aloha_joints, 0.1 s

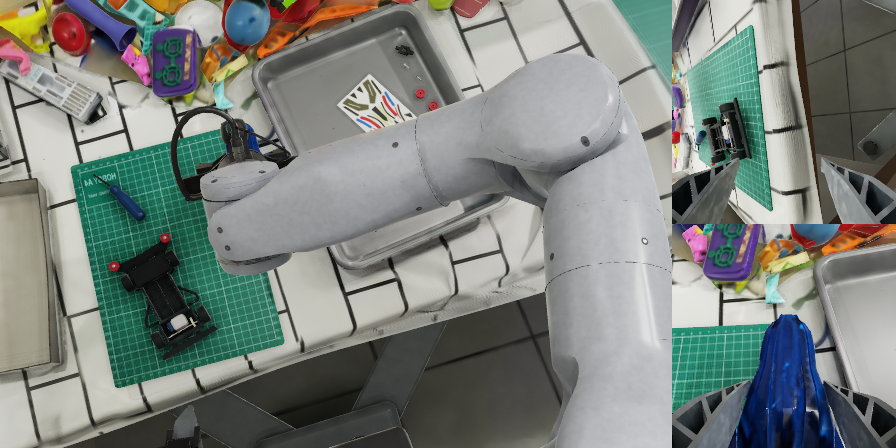R joints -15 -71 -23 -95 134 -12 -67, 436 -3 74, 50 -5 -86, -10 -100 0, 51. L joints 165 -82 -83 -128 95 2 -5, 145 149 43, 73 -13 -67, -66 12 -74, 58. Camera 95 -18 1105, 22 -7 -97, -29 -96 0
[2.884, -1.436, -1.449, -2.239, 1.651, 0.033, -0.086, 0.74, -0.256, -1.247, -0.405, -1.666, 2.340, -0.209, -1.173, 0.65]

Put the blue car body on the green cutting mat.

[2.884, -1.436, -1.449, -2.239, 1.651, 0.033, -0.086, 0.74, -0.277, -1.328, -0.392, -1.608, 2.348, -0.220, -1.190, 0.11]
